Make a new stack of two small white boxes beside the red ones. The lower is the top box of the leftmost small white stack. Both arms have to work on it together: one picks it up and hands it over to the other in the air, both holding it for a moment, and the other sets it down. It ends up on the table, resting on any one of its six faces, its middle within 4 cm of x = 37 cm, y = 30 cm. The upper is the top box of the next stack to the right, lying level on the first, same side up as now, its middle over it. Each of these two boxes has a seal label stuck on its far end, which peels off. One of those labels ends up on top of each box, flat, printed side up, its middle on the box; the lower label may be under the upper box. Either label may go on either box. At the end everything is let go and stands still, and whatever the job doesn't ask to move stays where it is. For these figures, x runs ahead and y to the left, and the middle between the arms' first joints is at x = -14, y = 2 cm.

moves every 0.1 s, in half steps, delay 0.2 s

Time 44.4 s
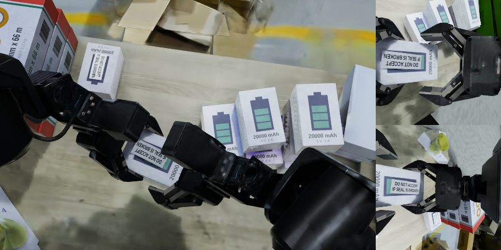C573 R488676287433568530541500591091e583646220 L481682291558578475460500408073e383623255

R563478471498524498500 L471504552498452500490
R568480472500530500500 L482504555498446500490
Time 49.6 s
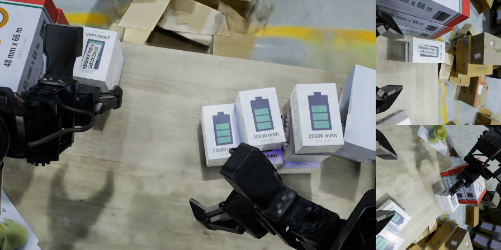C573 R506669280442568545562501578091e591644204 L456683324510581558598500482085e422656231

hold
hold
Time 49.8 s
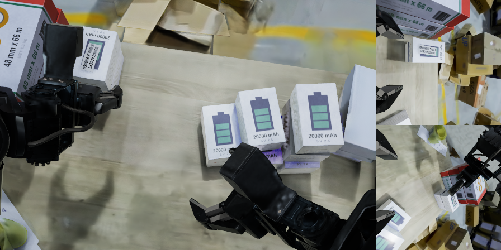C573 R506669280442568545562501578091e591644204 L456683324510581558598500482085e422656231

done
